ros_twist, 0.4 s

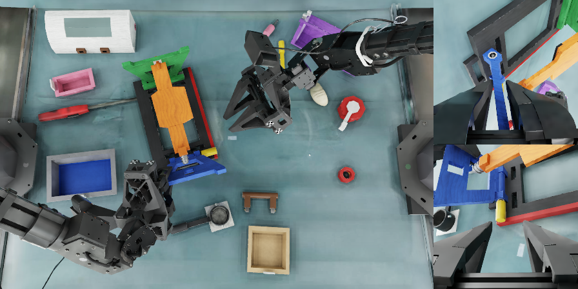R 85 -29 78, -45 76 -47, 87 25 -43, 32. L -26 99 68, 72 -22 -65, 69 15 71, 13. Camera -155 2 783, 26 0 -97, 1 -100 0

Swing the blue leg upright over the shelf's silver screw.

right_twist: {linear: {x: 0.044, y: 0.029, z: 0.016}, angular: {x: -0.06, y: 0.68, z: -0.14}}
right_gripper: {position: 0.032}
left_twist: {linear: {x: 0.000, y: 0.000, z: 0.000}, angular: {x: 0.00, y: 0.00, z: 0.00}}
left_gripper: {position: 0.012}
